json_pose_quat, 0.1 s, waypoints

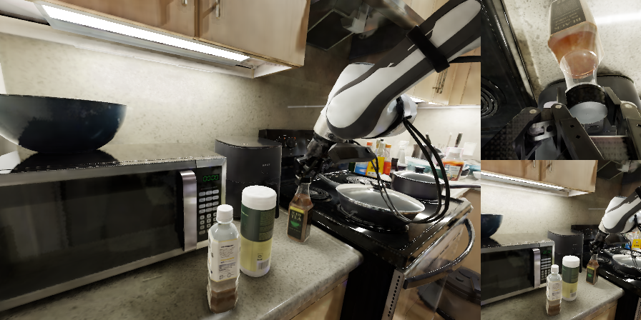R 672 -43 201, 41 -3 -91, 7 100 -1, 41. Camera 261 423 386, 85 -48 -21, -48 -88 5
{"arm": {"position": [0.672, -0.043, 0.201], "rotation": [0.213, 0.034, 0.976, -0.010], "gripper": 0.041}}

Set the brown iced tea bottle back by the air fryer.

{"arm": {"position": [0.672, -0.043, 0.221], "rotation": [0.214, 0.036, 0.976, -0.008], "gripper": 0.001}}
